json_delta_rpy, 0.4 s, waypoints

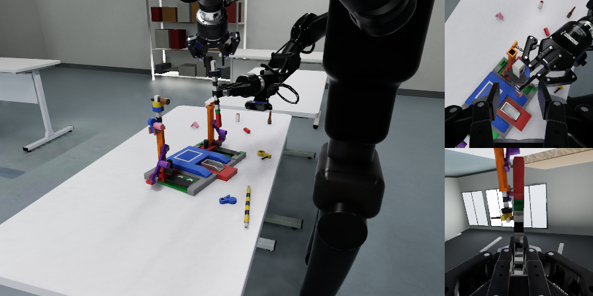R 393 33 235, 39 92 -2, -91 39 10, 12. L 390 68 332, 23 -60 -76, -90 -43 7, 47. Camera 28 912 470, 34 -85 -40, -93 -37 0

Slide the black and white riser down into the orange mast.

{"right": {"position": {"x": -1.4, "y": 6.2, "z": -0.1}, "rotation": {"roll": 1.0, "pitch": -0.2, "yaw": 0.1}, "grip": 0.00}, "left": {"position": {"x": 0.0, "y": 0.2, "z": -0.1}, "grip": 0.54}}
